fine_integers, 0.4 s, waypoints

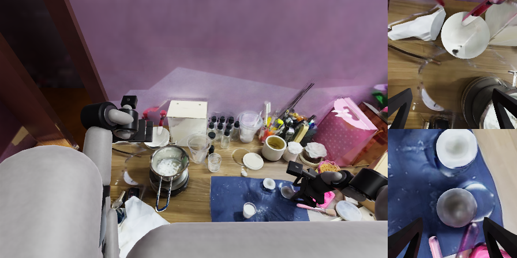R 379 -300 37, 19 37 -91, 88 -48 -1, 65. L 510 256 202, 53 0 -85, 1 -100 0, 89. Base. Camera 63 59 685, 70 0 -71, -1 -100 -1
37905,-29998,3708,-24671,-14653,-5216,6475,51030,25638,20151,-30152,-75,-8725,8911,0,0,0

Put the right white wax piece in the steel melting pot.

38465,-29578,2549,-24683,-14610,-5518,6628,51054,25658,20213,-30254,-113,-8703,8911,-22,12,-4
